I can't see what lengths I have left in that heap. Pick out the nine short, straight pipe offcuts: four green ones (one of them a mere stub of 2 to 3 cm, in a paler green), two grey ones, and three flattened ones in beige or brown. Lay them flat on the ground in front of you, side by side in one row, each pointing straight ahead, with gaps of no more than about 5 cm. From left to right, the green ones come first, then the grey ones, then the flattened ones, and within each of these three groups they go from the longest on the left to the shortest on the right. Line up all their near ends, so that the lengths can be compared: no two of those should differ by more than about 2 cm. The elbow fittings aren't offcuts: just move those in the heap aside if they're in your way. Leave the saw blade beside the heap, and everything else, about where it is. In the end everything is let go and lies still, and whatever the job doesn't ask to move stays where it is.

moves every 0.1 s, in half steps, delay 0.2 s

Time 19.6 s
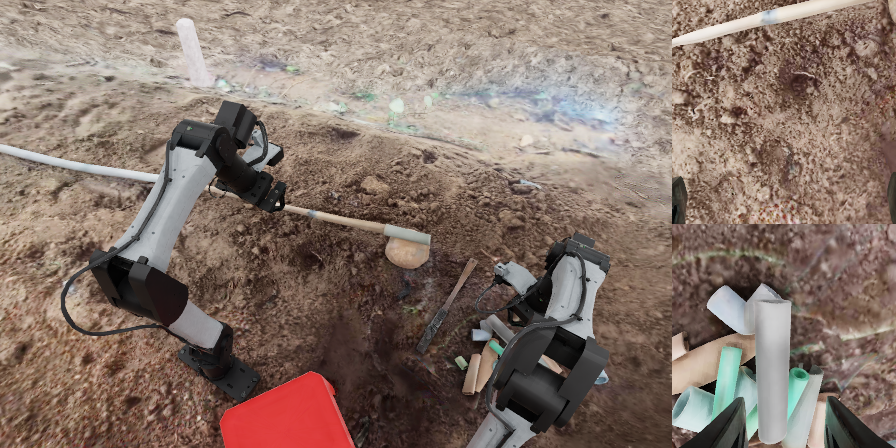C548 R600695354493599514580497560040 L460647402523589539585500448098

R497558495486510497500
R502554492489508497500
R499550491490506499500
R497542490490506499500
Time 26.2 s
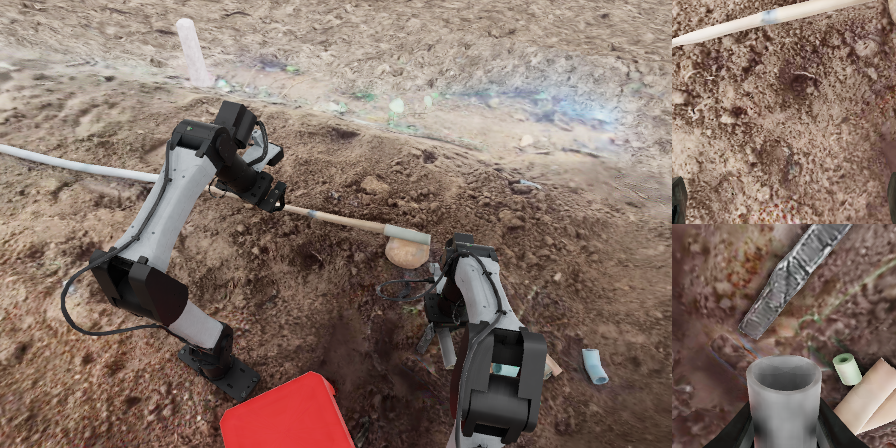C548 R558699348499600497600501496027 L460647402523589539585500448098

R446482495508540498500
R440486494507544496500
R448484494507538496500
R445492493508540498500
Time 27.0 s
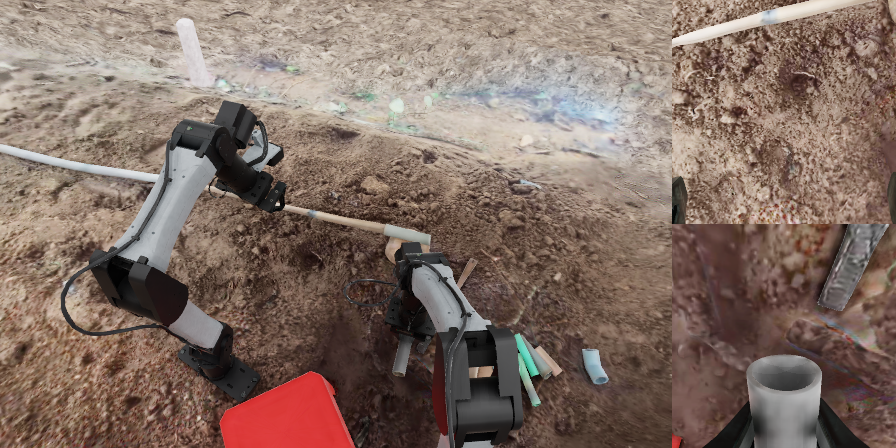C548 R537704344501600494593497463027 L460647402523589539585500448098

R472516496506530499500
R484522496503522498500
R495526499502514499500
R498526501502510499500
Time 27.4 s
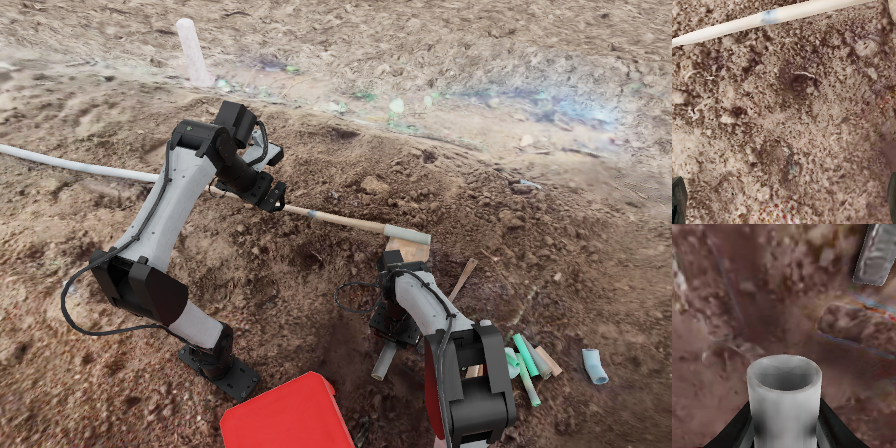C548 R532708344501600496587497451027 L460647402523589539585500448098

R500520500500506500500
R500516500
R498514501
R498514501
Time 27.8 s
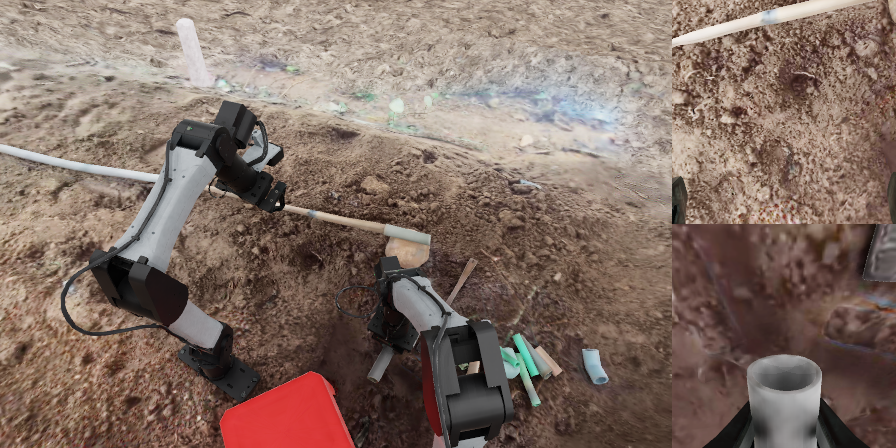C548 R532713344501600496584497446027 L460647402523589539585500448098

R500514500
R498508501
R498508501
R499510503
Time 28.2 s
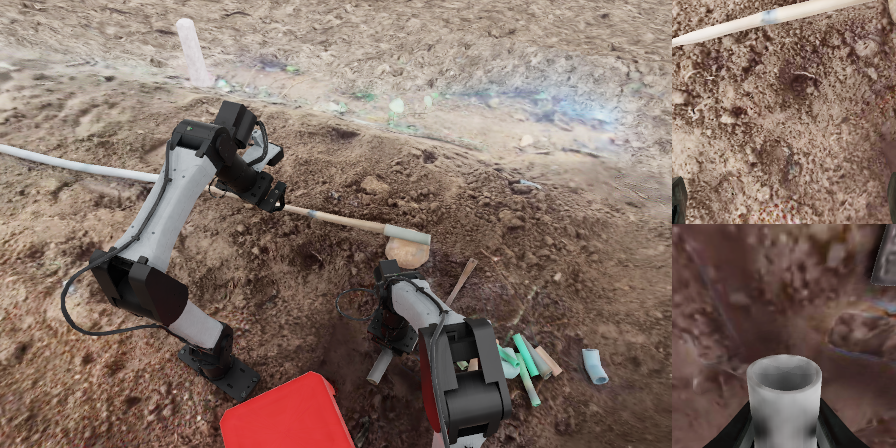C548 R532715344501600496584497446027 L460647402523589539585500448098

R498508501
hold
hold
R499496503
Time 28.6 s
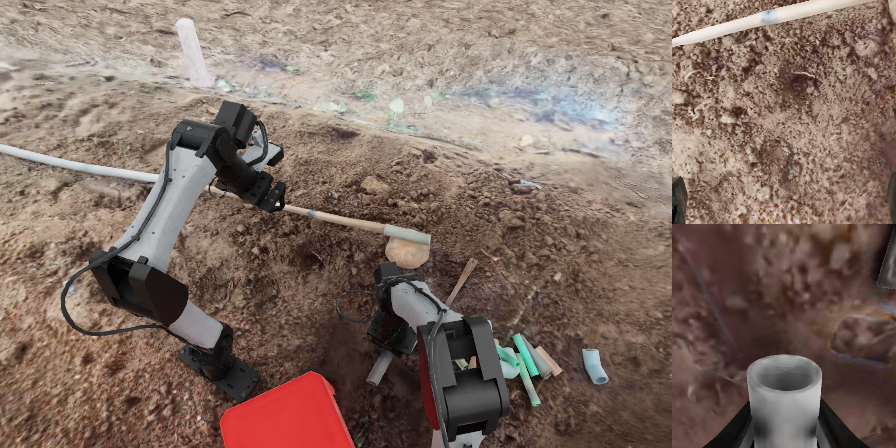C548 R532717343501600496584497446027 L460647402523589539585500448098

R499496503
hold
hold
R499496503
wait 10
R499504503
R499510503
R499510498
R500516493
R502520492
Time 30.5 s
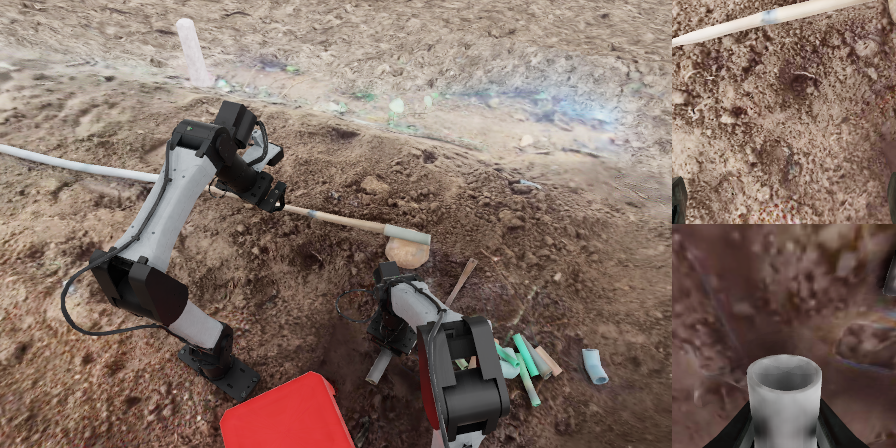C548 R531717345501600498584498446027 L460647402523589539585500448098

R502520492
R501522490
R501526490
R503526489495500499500
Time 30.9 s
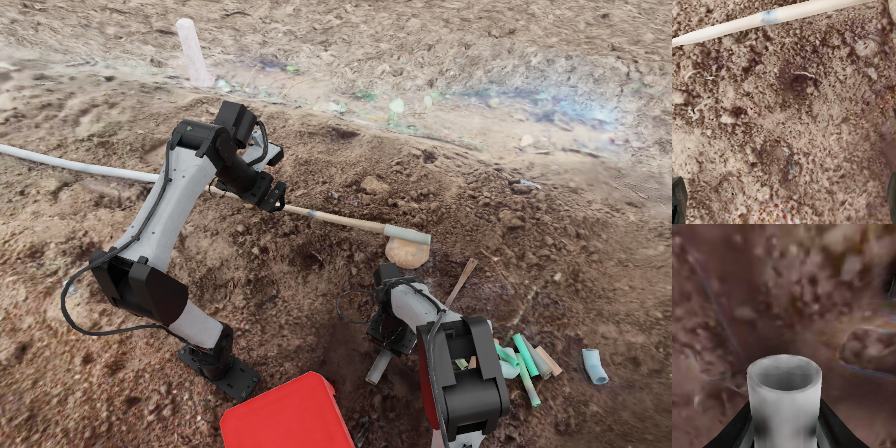C548 R531719345501600499584499446027 L460647402523589539585500448098

R502528487495500499500
R503528489495500499500
R503524489493500497500
R502526487492500498500
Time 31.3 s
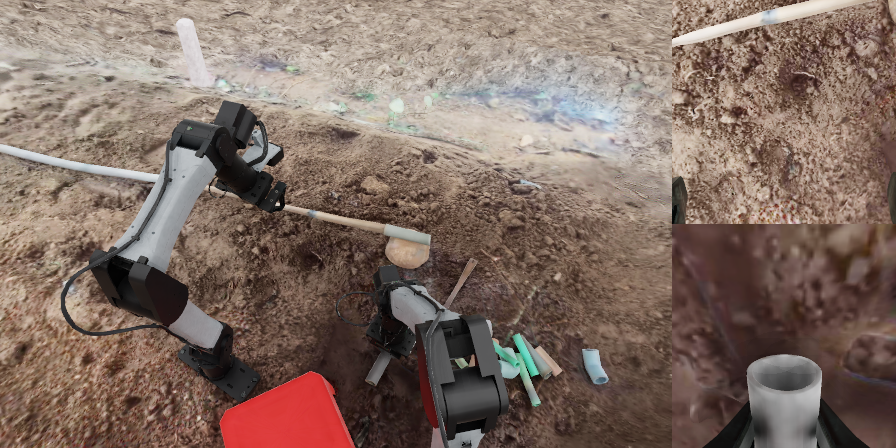C548 R531721345500600500584500446027 L460647402523589539585500448098

R501528490495500499500
R503526489
R503526486493500497500
R503526489493500497500
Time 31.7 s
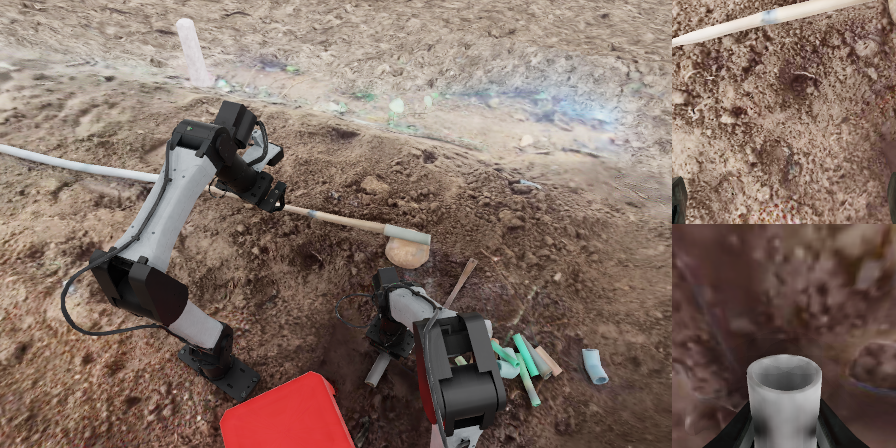C548 R531723345500600499584499446027 L460647402523589539585500448098

R503526489495500499500
R503530489495500499500
R500500500500500500500
R500500500
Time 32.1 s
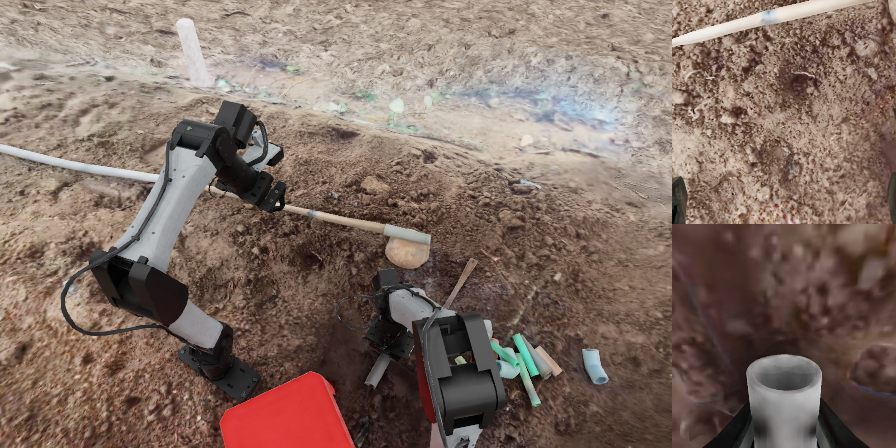C548 R531724345500600500584499446027 L460647402523589539585500448098

hold
hold
R500500500500500500514
R500500500500500500511
R500500500500500500506
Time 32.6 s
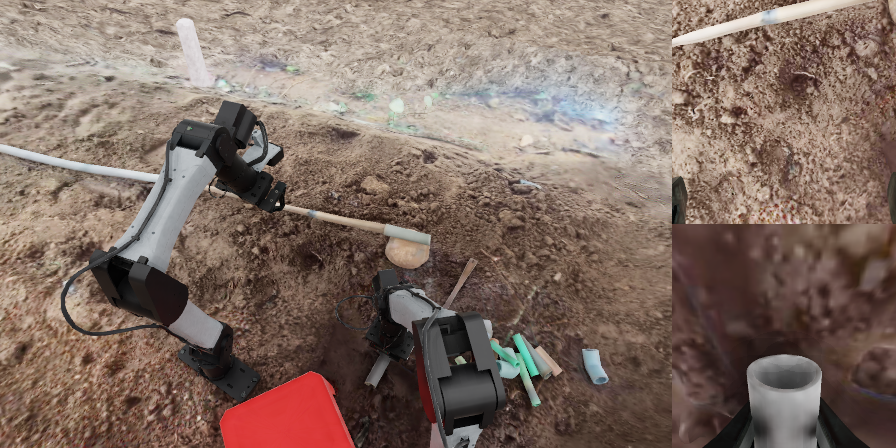C548 R531724345500600500584500446031 L460647402523589539585500448098

hold
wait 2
R497470514
R496440528
R497408534502492499500
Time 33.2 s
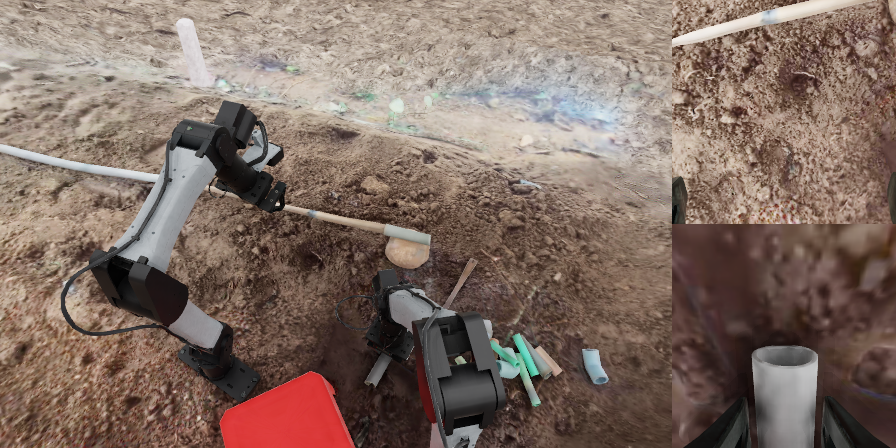C548 R531724345500600499584499446038 L460647402523589539585500448098

R501394532503484498500
R522400517500470496500
R541404515501460495500
R562418514500452493500
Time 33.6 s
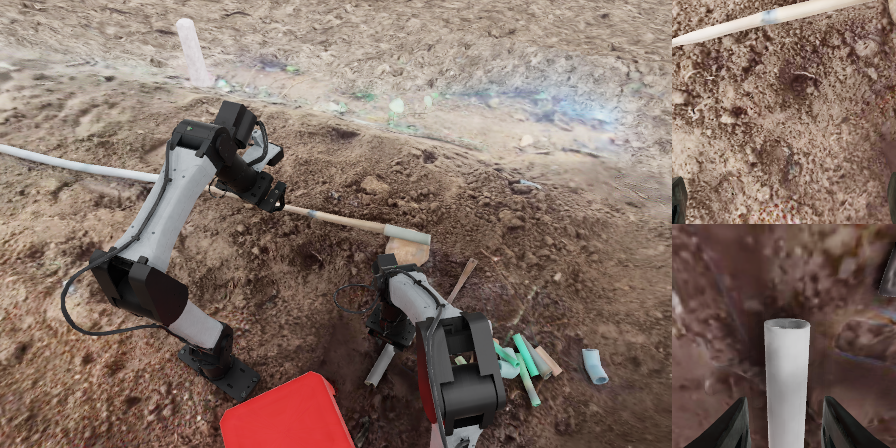C548 R531712346502600493586495449038 L460647402523589539585500448098

R579428511498450492500
R588440510497446490500
R588448510497444490500
R590456507494442490500
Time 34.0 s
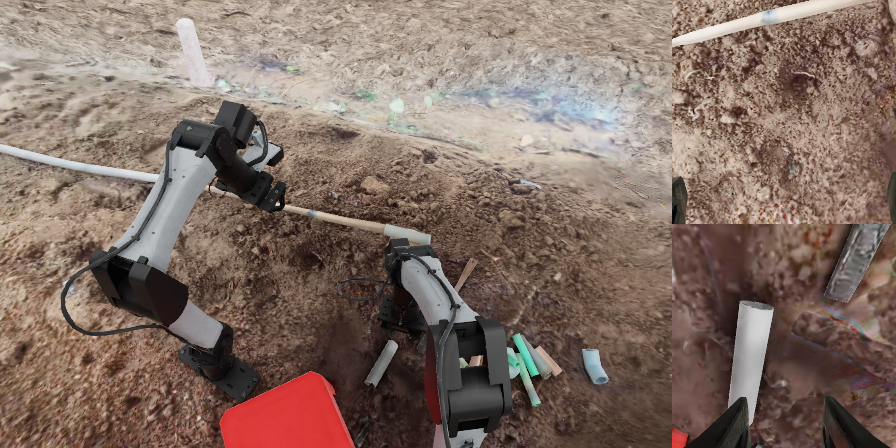C548 R540700346506599488595491472038 L460647402523589539585500448098

R592458506491442489500
R593460507491442489500
R594462509490444487500
R596466508486444488500
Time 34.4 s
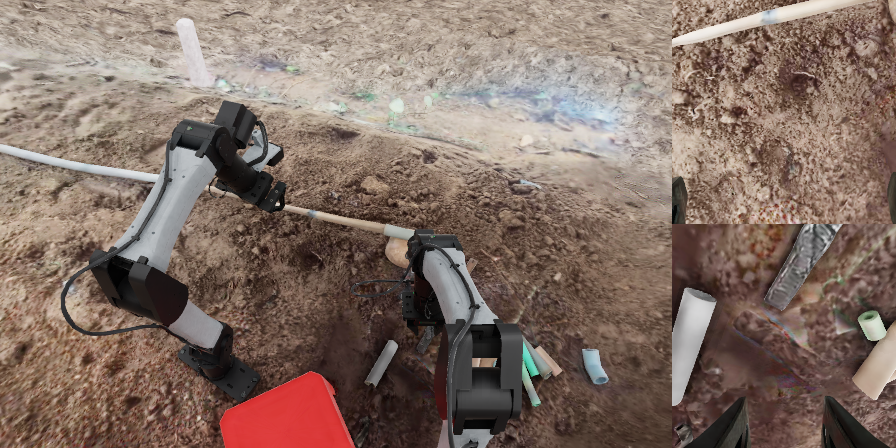C548 R553694346513598487599487497038 L460647402523589539585500448098

R598470509484444489500
R603474508484444489500
R604476506483444487500
R578482502485458490500
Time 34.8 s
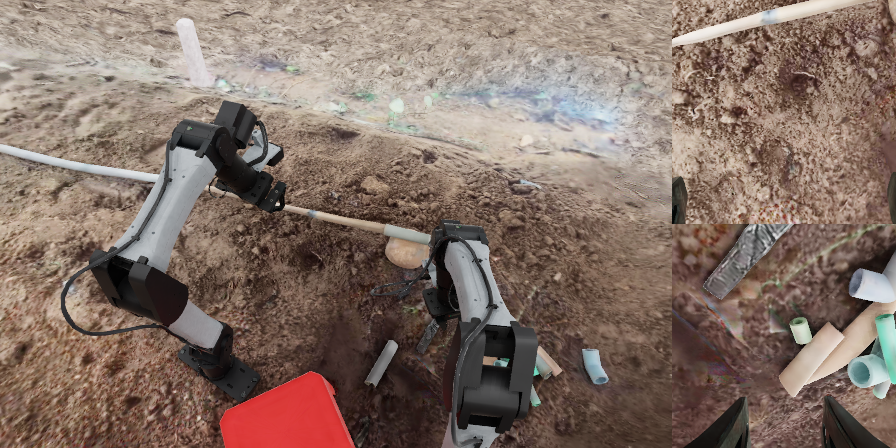C548 R566689347521597486596483523038 L460647402523589539585500448098

R575486502486462492500
R575492502486466492500
R570494500489472493500
R563502500490482494500
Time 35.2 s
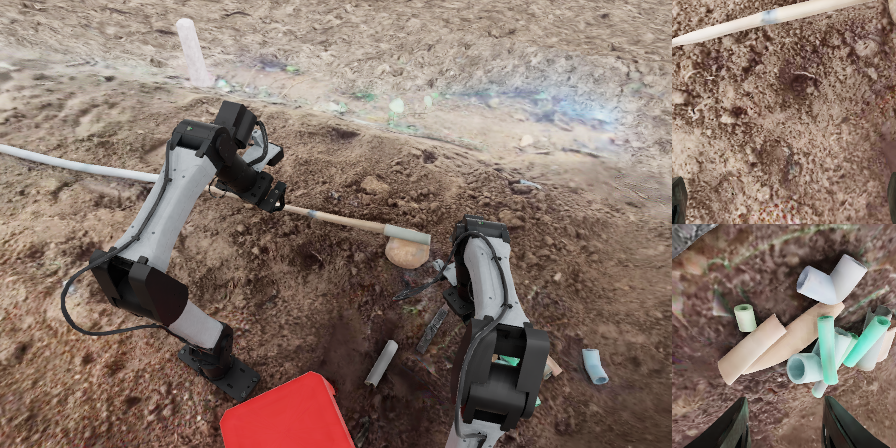C548 R578687347527595486589481541038 L460647402523589539585500448098

R555508502493488497500
R553510503496494498500
R540508501
R532512502
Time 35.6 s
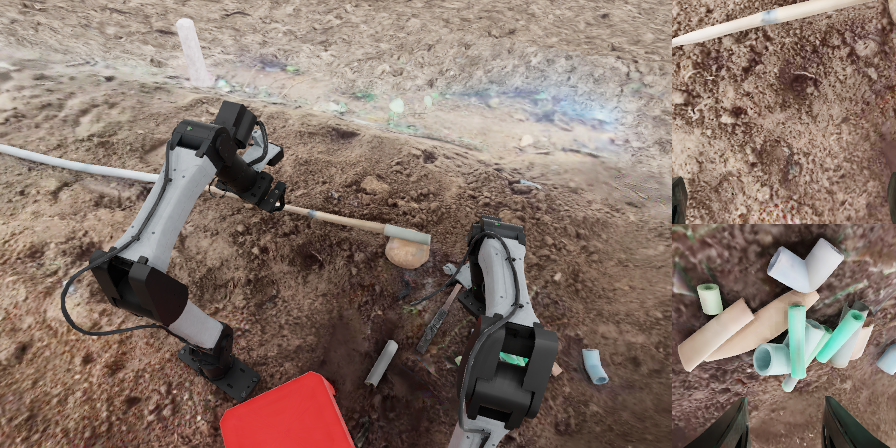C548 R585688347529594484586482548038 L460647402523589539585500448098

R524516502
R524520497
R523524491
R518524487493500500500
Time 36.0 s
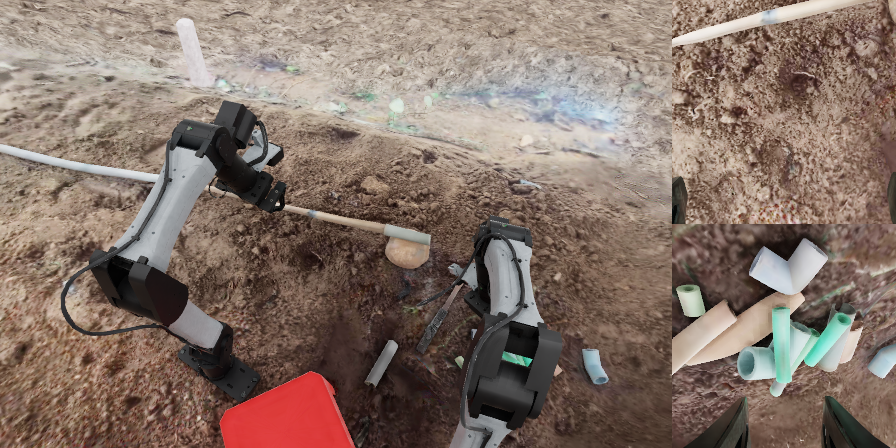C548 R587688348530595487585480548038 L460647402523589539585500448098

R516526488491500501500
R515528486491500501500
R516526488493500500500
R515522486491500501500
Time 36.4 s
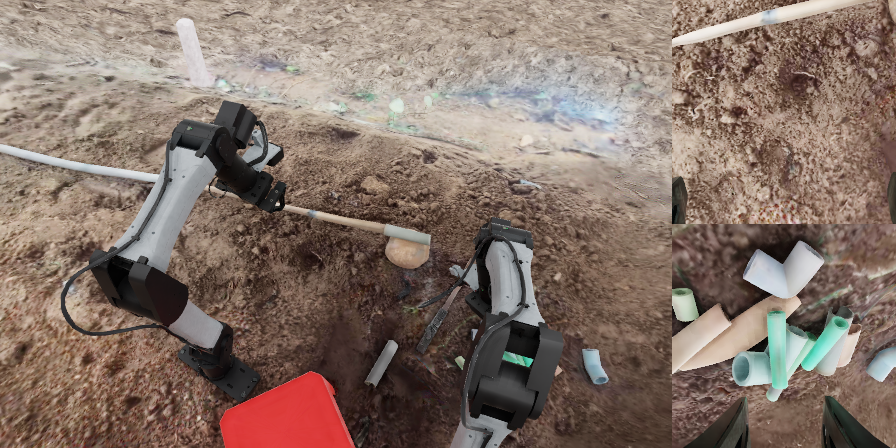C548 R588690348530595487585479549038 L460647402523589539585500448098

R513516487493500500500
R513514487493500500500
R513514487493502500500
R513512487493502500500
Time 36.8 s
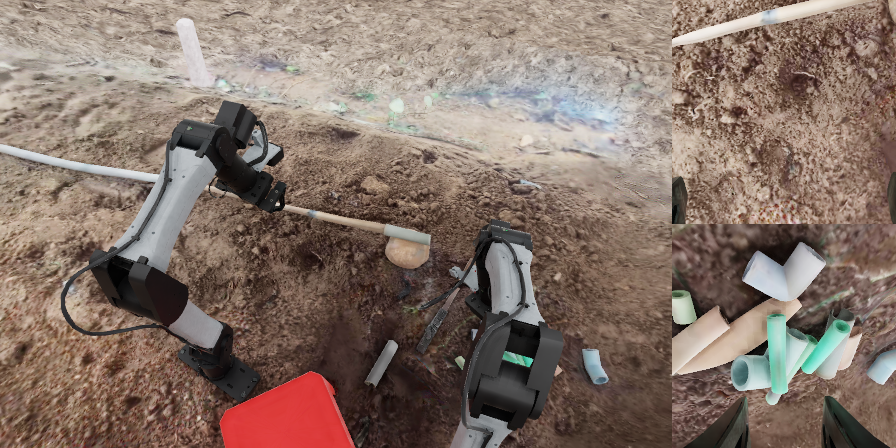C548 R588691348530594487585480549038 L460647402523589539585500448098

R513512487494502501500
R513512487494502501500
R513512487493502500500
R512512488493500500500
R512512488494500501500
R512512488494500501500
R512512488494500501500
R512512488494502501500
R512512488494502501500
R512512488494502501500
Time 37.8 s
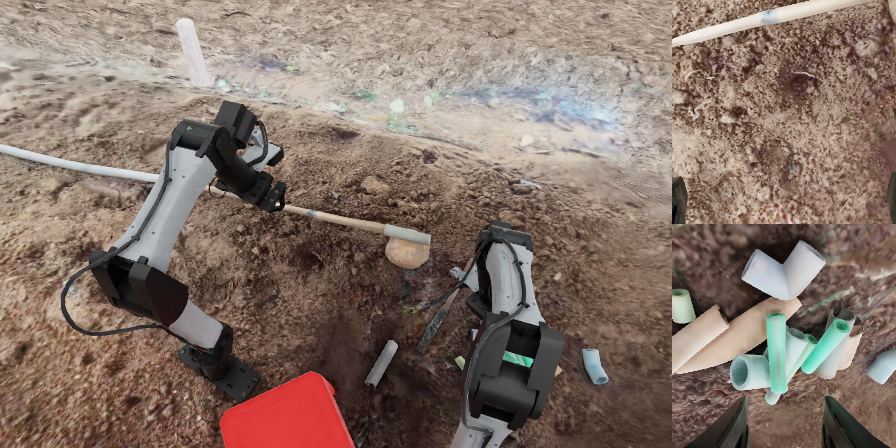C548 R589691348530594487585480549038 L460647402523589539585500448098

R510512489494502501500
R510512489494502501500
R508512490494500501500
R507512491
R507512491
R507510491
R507510491
R505510492
R505508492
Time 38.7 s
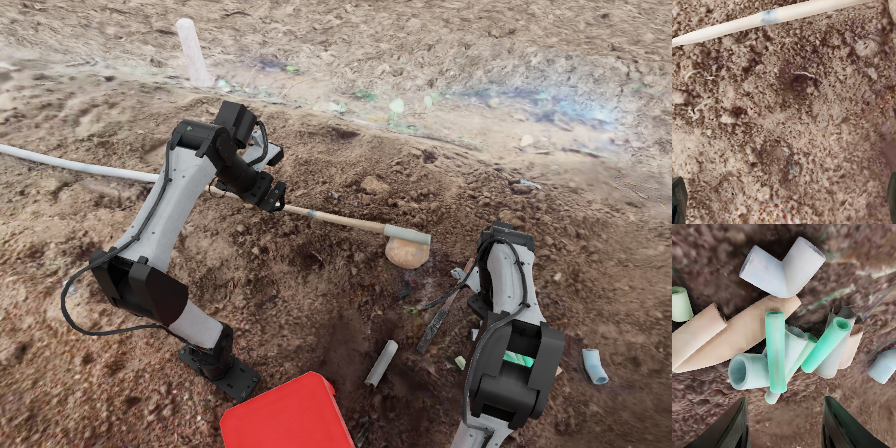C548 R589692348530594486585480549038 L460647402523589539585500448098

R505508492
R509522488
R515538482
R520558472496500500494
R524560470497498499494
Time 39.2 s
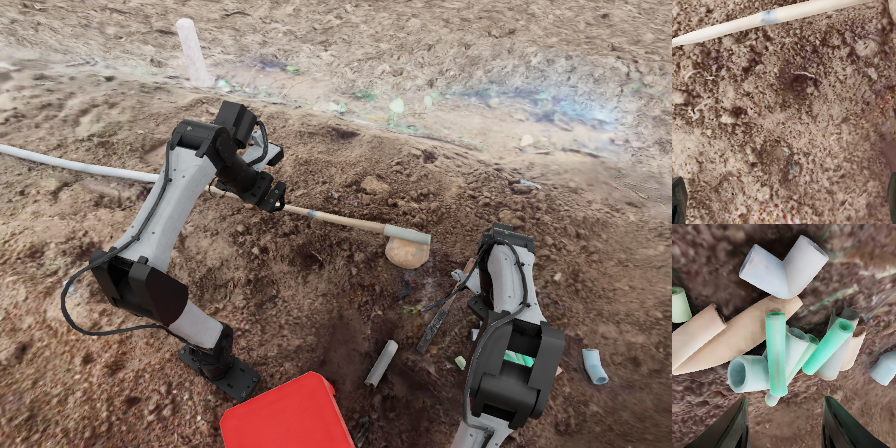C548 R590694347530594486585481549038 L460647402523589539585500448098

R517542474
R515530479
R517522485
R516522484
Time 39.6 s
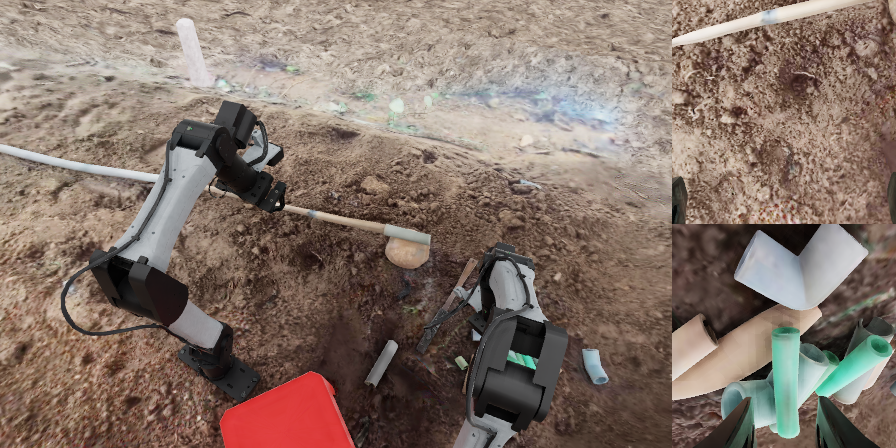C548 R593705343529594484585482549032 L460647402523589539585500448098

R512512486
R511510491
R510508494
R512510493
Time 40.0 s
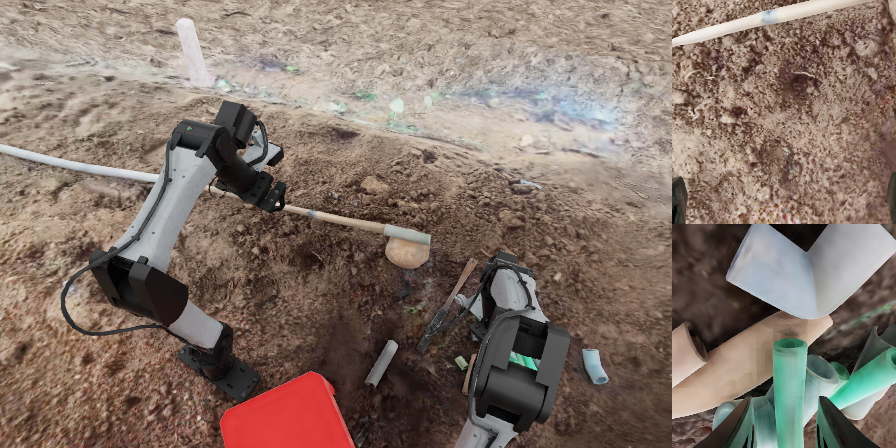C548 R594710342529594484585482550032 L460647402523589539585500448098

R511512491
R509510492
R509512492
R509514492
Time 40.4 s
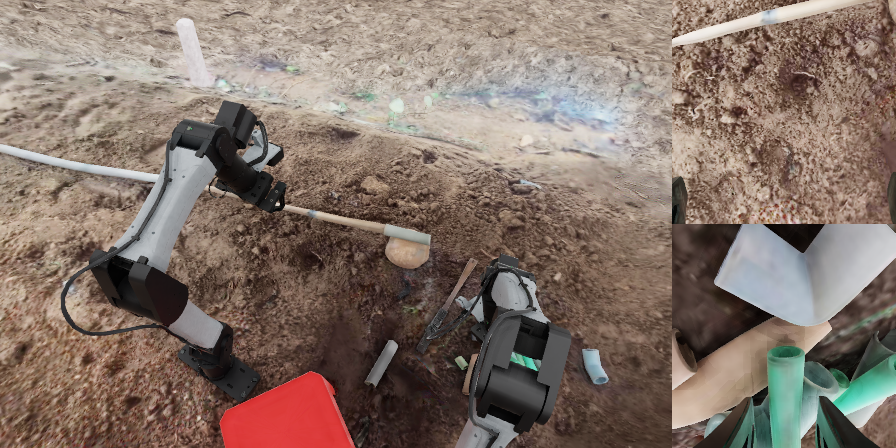C548 R595711341529594485585481550032 L460647402523589539585500448098

R509512492
R507508491
R505506492
R505506492
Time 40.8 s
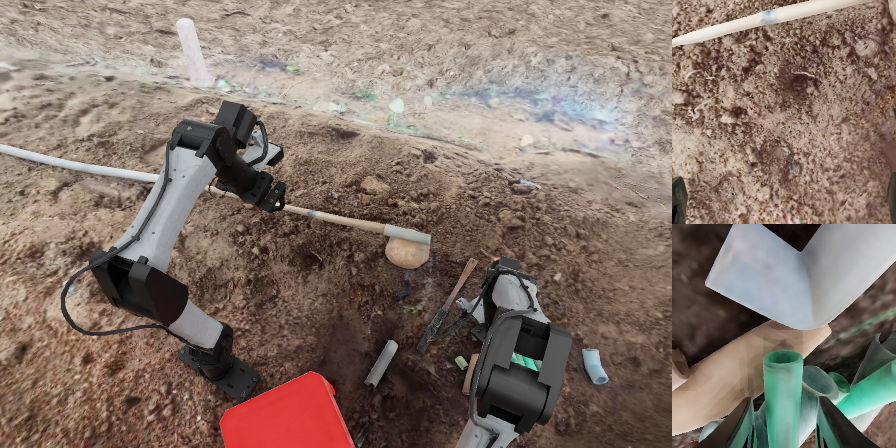C548 R596713341530594486585481550032 L460647402523589539585500448098

R505506492
R505506492
R504506495
R502504496
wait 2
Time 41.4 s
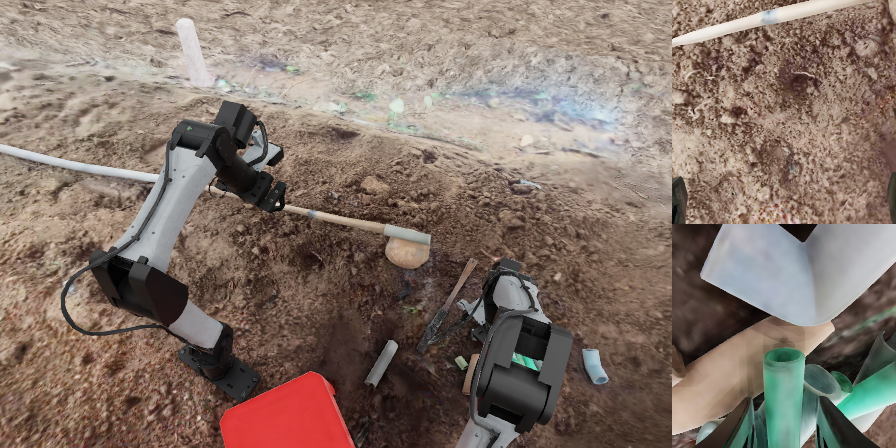C548 R596713340530594485585481550032 L460647402523589539585500448098

R500502500500500500494
R500502500500500500494
R499502498498500501488
R498502497498500501488
R495504496499500503488
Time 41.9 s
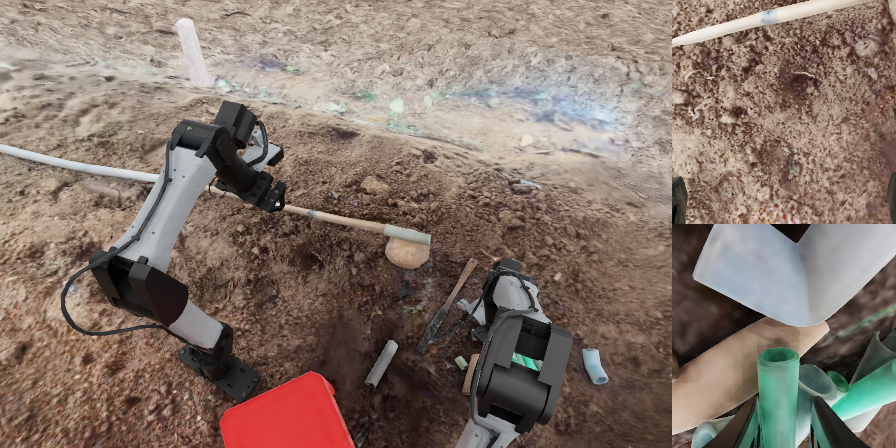C548 R597713341531594485584480550025 L460647402523589539585500448098

R493504497499500505490
R492504495499500505491
R492504495499500505492
R492504495499500505495
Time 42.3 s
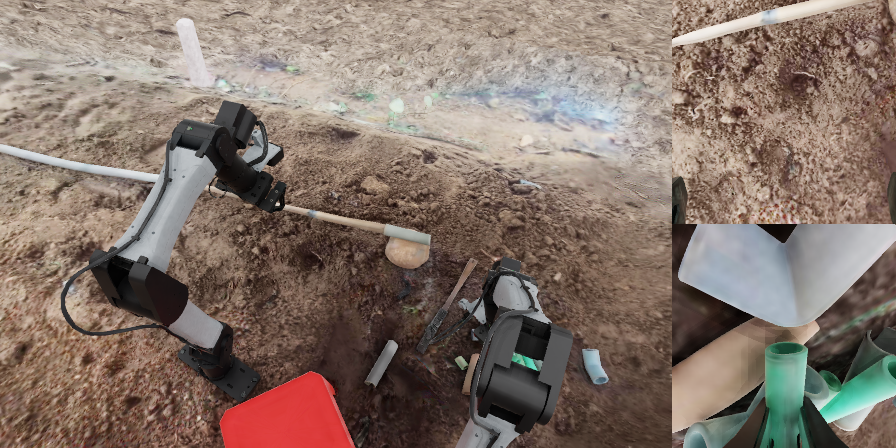C548 R598713341532594486584479550015 L460647402523589539585500448098

R492504495499500505504
R492504495
R492504495
R492504495
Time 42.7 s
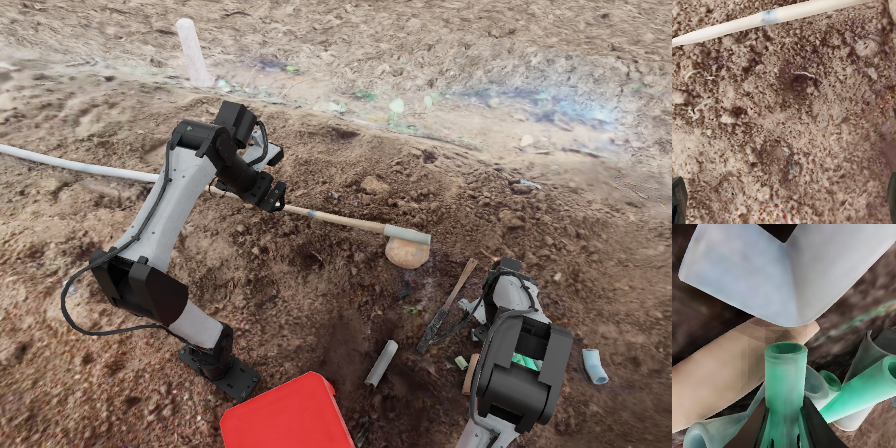C548 R598713341532594486584479550015 L460647402523589539585500448098

R495504496
R495504496
R495504496
R495504496
R495504496
R495504496
R502476508
R510448520
R511416531504504500500
R510390540515506494500
R478406534518512494500
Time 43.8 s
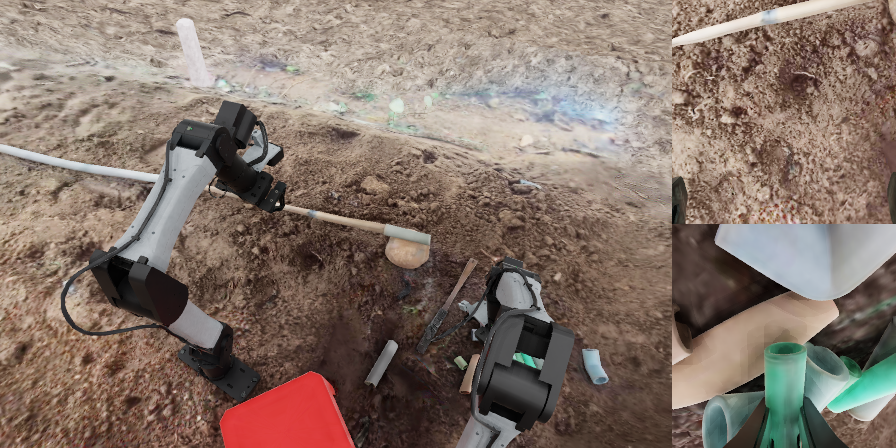C548 R596710339527594479585487551015 L460647402523589539585500448098

R450426532521520492500
R430436530524524493500
R417446536526528494500
R414458531526530494500
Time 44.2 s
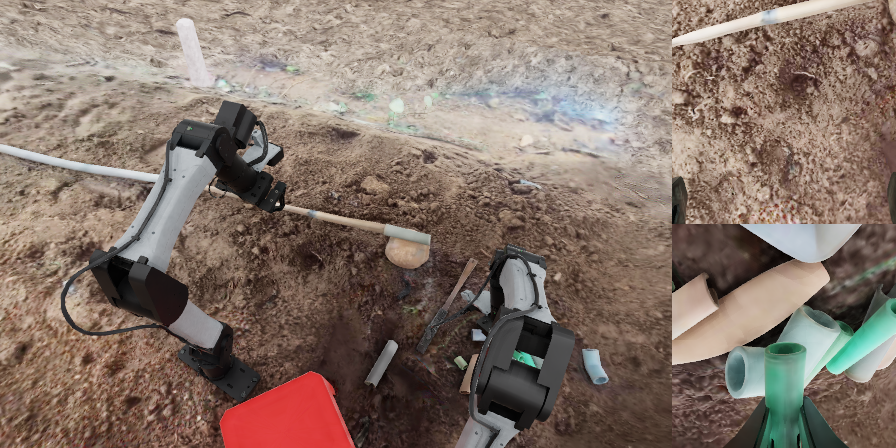C548 R591701339524594475589490545015 L460647402523589539585500448098

R412472525525534495500
R433478517520526495500
R433482512520528498500
R426484512520530498500
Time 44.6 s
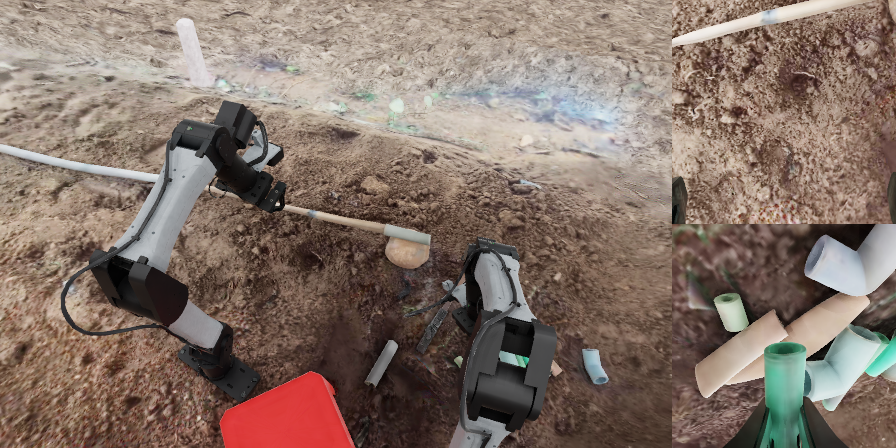C548 R579700341521595478593487535015 L460647402523589539585500448098

R410484514520532498500
R430482516518526499500
R430482516518528499500
R424482517519532500500
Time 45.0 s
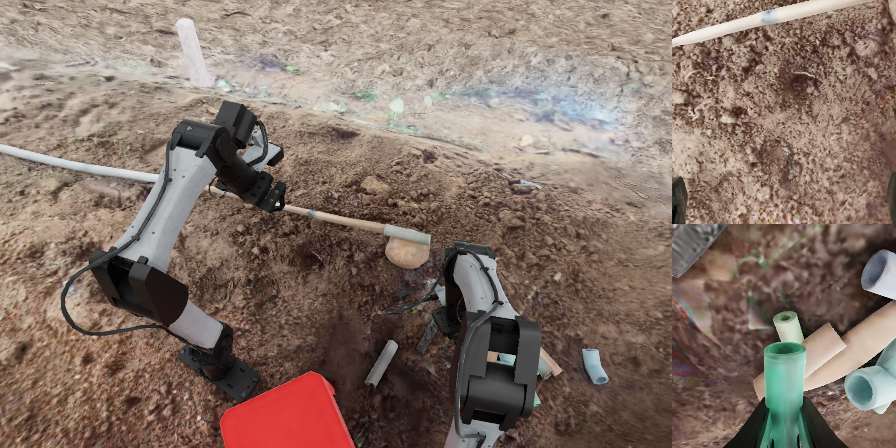C548 R566702341517596478597487521015 L460647402523589539585500448098

R408484518519534500500
R428482515519528500500
R429484514517530501500
R423486516519534500500
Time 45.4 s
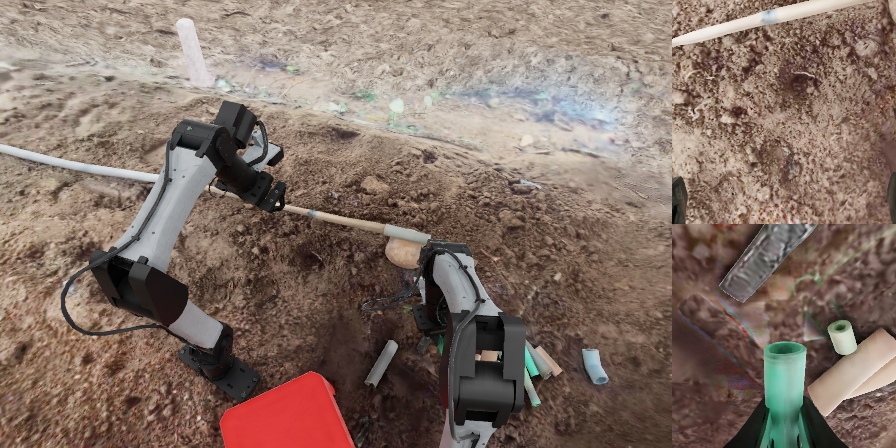C548 R555703342513597479599488508015 L460647402523589539585500448098

R406486519520536502500
R428486515517528501500
R429486517517530501500
R423490520518532503500
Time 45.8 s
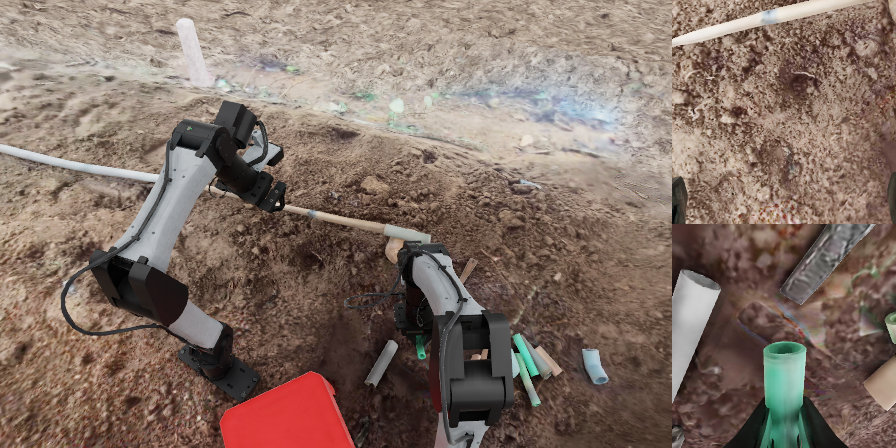C548 R545703342511597479599488496015 L460647402523589539585500448098

R406492521518534503500
R425492519515528502500
R425494519515530502500
R419498525516532504500
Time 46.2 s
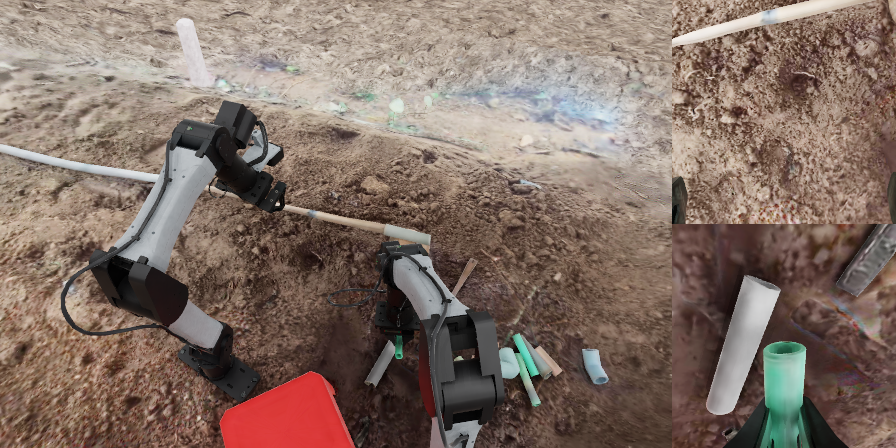C548 R532704343506598482598490481015 L460647402523589539585500448098

R403502525516534504500
R424498522514526503500
R424500525514526503500
R418502530516528504500
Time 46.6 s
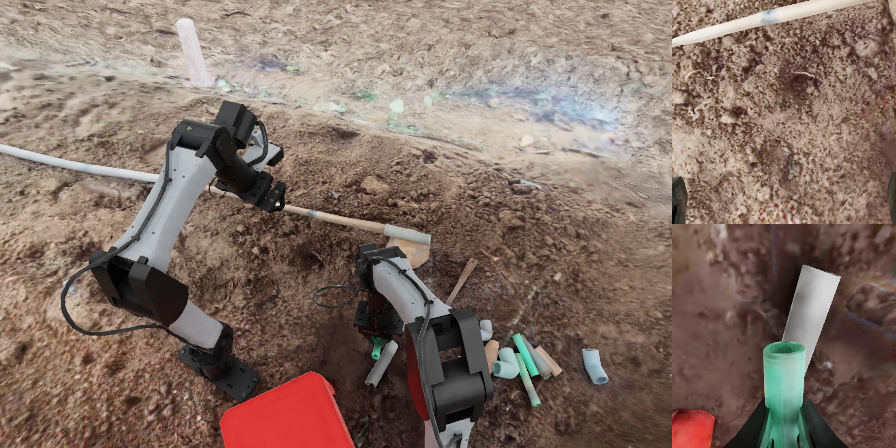C548 R521706343503599483594492468015 L460647402523589539585500448098

R414504531516526504500
R414516528517528506500
R422522530517528506500
R439518523514522503500
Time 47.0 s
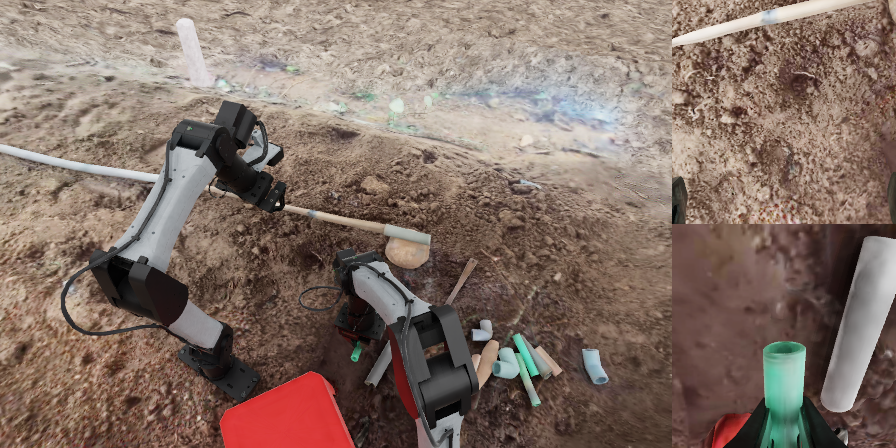C548 R512709344501599486591493459015 L460647402523589539585500448098

R461526512508516502500
R474528511508512502500
R481532507507508500500
R483522503504506500500
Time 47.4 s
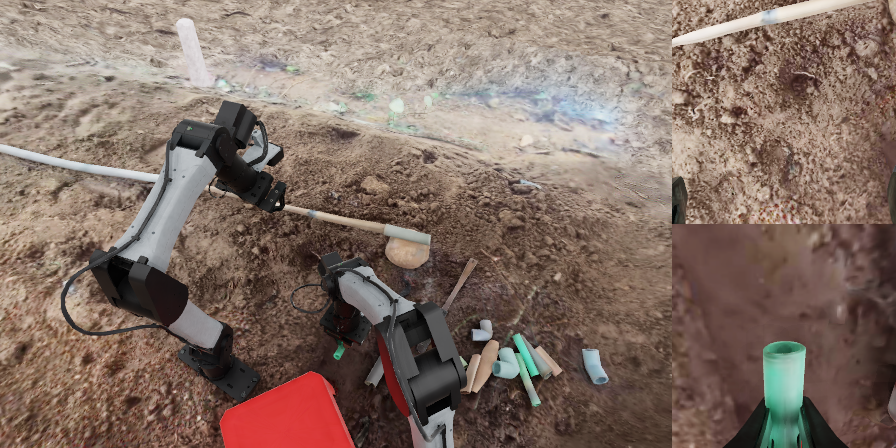C548 R505715347497600491586498449015 L460647402523589539585500448098

R484516505
R484514508506500499500
R484514508506500499500
R484516505506500499500
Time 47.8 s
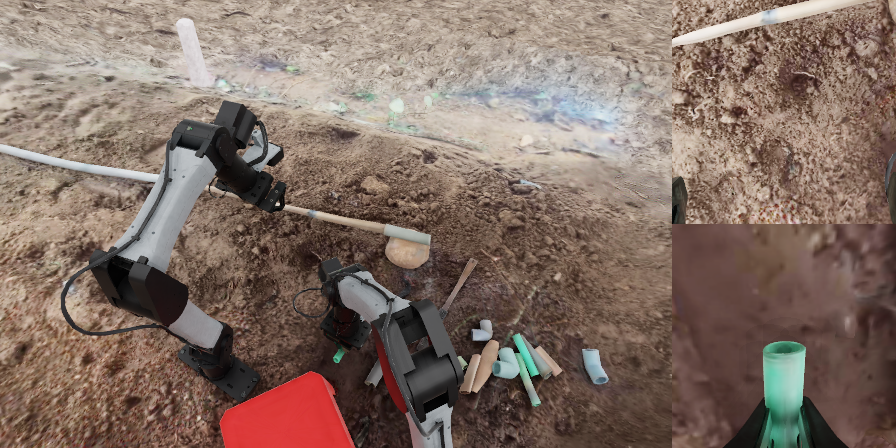C548 R505719347497600490585497447015 L460647402523589539585500448098

R482510506507500500500
R482510506507498500500
R484510508507498500500
R482508506
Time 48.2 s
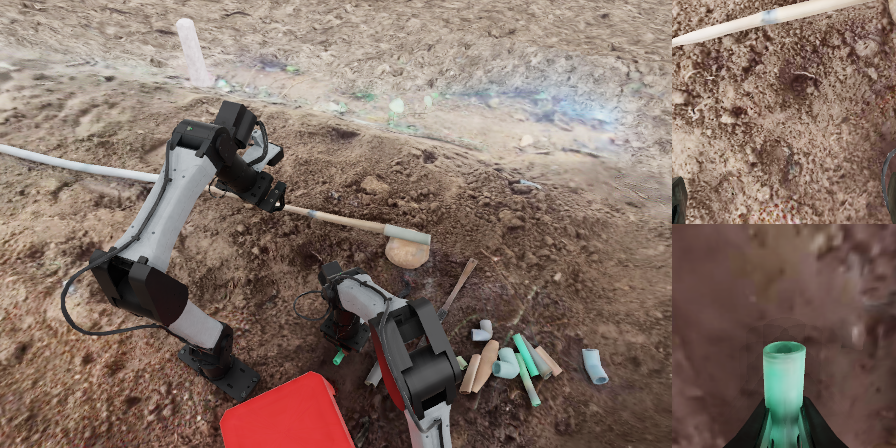C548 R505722346497600490584497446015 L460647402523589539585500448098

R482502506
R484498508506498499500
R484496508507498500500
R482496509507498500500
